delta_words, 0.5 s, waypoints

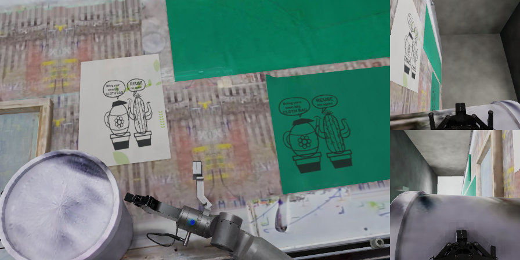R -163 892 234, -94 -5 33, -5 100 1, 0. L -413 890 274, 65 -4 76, -4 -100 -3, 0. Camera 1071, 0 90 43, 100 0 0

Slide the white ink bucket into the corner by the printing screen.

R right 7 up 3 away 9 tipaway 0 open 51 L left 9 up 5 near 4 ccw 2 open 51
